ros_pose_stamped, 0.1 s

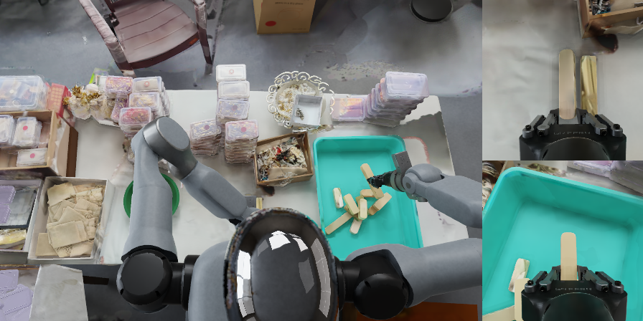R 372 -446 112, 32 10 -94, 30 -95 0, 27. L 225 7 34, 21 0 -98, 0 -100 0, 29. Camera -19 49 1329, 35 -1 -94, 0 -100 1
right_pose: {position: {x: 0.3720, y: -0.4464, z: 0.1122}, orientation: {x: -0.974, y: -0.150, z: -0.168, w: 0.025}}
right_gripper: {position: 0.0271}
left_pose: {position: {x: 0.2245, y: 0.0066, z: 0.0341}, orientation: {x: 0.994, y: -0.002, z: 0.106, w: 0.001}}
left_gripper: {position: 0.0293}

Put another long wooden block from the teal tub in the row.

right_pose: {position: {x: 0.3679, y: -0.4199, z: 0.1171}, orientation: {x: -0.974, y: -0.142, z: -0.177, w: 0.027}}
right_gripper: {position: 0.0000}
left_pose: {position: {x: 0.2250, y: 0.0066, z: 0.0246}, orientation: {x: 0.994, y: -0.002, z: 0.108, w: 0.001}}
left_gripper: {position: 0.0257}
